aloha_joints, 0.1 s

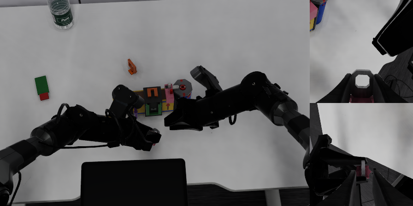R joints 21 89 -52 61 57 -15, 238 -44 176, 1 80 -60, -3 -60 -80, 18. L joints -37 87 -44 -69 32 58, 221 3 148, 15 -72 -68, -69 -57 46, 23. Camera -193 17 1144, 45 -2 -89, -5 -100 0
[-0.642, 1.518, -0.767, -1.205, 0.564, 1.014, 0.24, 0.370, 1.557, -0.900, 1.068, 1.001, -0.257, 0.18]

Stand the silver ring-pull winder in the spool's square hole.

[-0.641, 1.520, -0.755, -1.223, 0.563, 1.029, 0.12, 0.370, 1.557, -0.900, 1.066, 0.999, -0.258, 0.17]
